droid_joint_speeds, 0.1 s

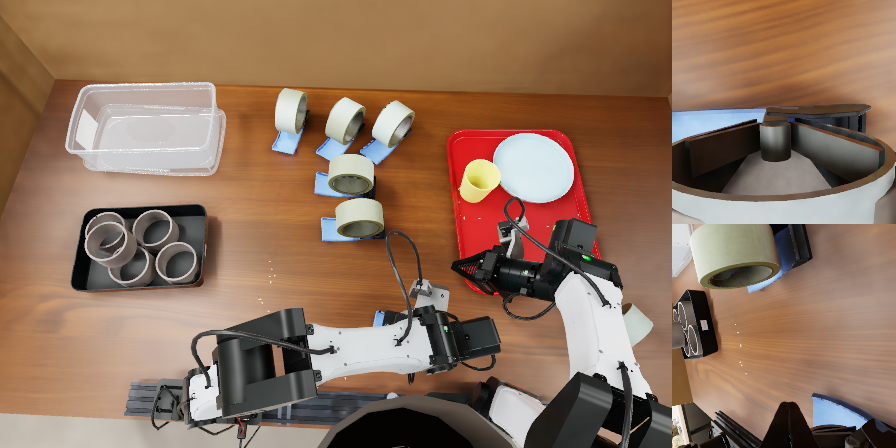R joints -21 75 44 -52 -52 2, 246 -196 151, 33 72 -62, -17 -60 -78, 0. L joints -75 116 82 -49 -16 -64, 137 -131 66, 28 -5 -96, -19 -98 0, 92. Camera 0 13 908, 39 2 -92, 5 -100 0

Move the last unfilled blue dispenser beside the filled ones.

[0.00, 0.00, 0.00, 0.00, 0.00, 0.00, 1.00, -0.01, 0.02, 0.05, -0.04, -0.01, -0.04, 0.00]
